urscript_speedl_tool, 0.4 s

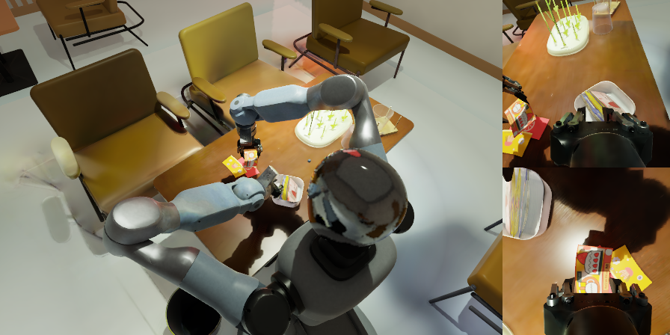R 10 1009 826, 9 99 11, -100 9 1, 57. L 118 967 664, 40 69 60, 69 21 -69, 29. Camera 1098, 1 79 61, 100 -1 0

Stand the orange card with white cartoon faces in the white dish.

speedl(in_tool([0.020, -0.057, -0.017, 0.20, 0.15, 0.63]), a=5) # right
rq_move(128) # right
speedl(in_tool([-0.001, -0.054, -0.013, 0.10, -0.09, 0.62]), a=5) # left
rq_move(180) # left
